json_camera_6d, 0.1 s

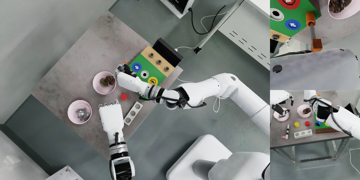R -45 -91 843, -19 -52 84, -98 13 -14, 16, tips -38 130 188, -45 166 207, -50 121 152, -70 125 143, -91 131 136. L -73 77 789, 6 -28 96, -17 -95 -27, 24, tips 22 98 202, 22 159 213, 33 118 159, 55 122 155, 77 127 151. Camera 1001, 0 -16 -99
{"right": {"position": [-0.045, -0.091, 0.843], "rotation": [0.034, 0.846, 0.532, -0.982, 0.128, -0.140], "gripper": 0.016, "thumb": [-0.038, 0.130, 0.188], "index": [-0.045, 0.166, 0.207], "middle": [-0.050, 0.121, 0.152], "ring": [-0.070, 0.125, 0.143], "little": [-0.091, 0.131, 0.136]}, "left": {"position": [-0.073, 0.077, 0.789], "rotation": [-0.983, 0.149, 0.106, -0.172, -0.948, -0.268], "gripper": 0.024, "thumb": [0.022, 0.098, 0.202], "index": [0.022, 0.159, 0.213], "middle": [0.033, 0.118, 0.159], "ring": [0.055, 0.122, 0.155], "little": [0.077, 0.127, 0.151]}}

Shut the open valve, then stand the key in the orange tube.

{"right": {"position": [-0.044, -0.090, 0.850], "rotation": [0.035, 0.847, 0.531, -0.982, 0.127, -0.139], "gripper": 0.000, "thumb": [-0.038, 0.130, 0.188], "index": [-0.045, 0.166, 0.207], "middle": [-0.050, 0.121, 0.152], "ring": [-0.070, 0.125, 0.143], "little": [-0.091, 0.131, 0.136]}, "left": {"position": [-0.073, 0.078, 0.789], "rotation": [-0.983, 0.149, 0.106, -0.173, -0.948, -0.268], "gripper": 0.030, "thumb": [0.022, 0.099, 0.201], "index": [0.022, 0.159, 0.213], "middle": [0.033, 0.118, 0.159], "ring": [0.055, 0.122, 0.155], "little": [0.077, 0.127, 0.151]}}
